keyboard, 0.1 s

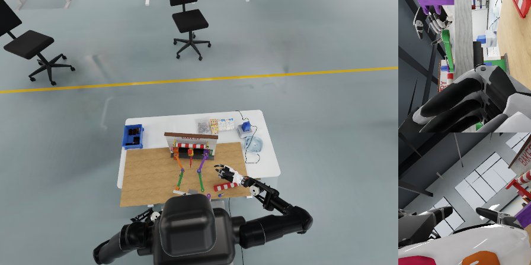R 97 1022 331, -90 -40 17, -15 66 74, 31, tips -25 118 189, -26 169 196, -32 130 140, -50 131 137, -69 135 136. L -84 1164 210, 68 -12 73, 0 99 15, 23, tips 25 125 189, 26 170 194, 33 132 138, 50 134 137, 68 137 134. Camera 1314, 0 87 49, 100 0 0

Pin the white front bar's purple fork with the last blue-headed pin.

R> z6 L> f4 w1 x23
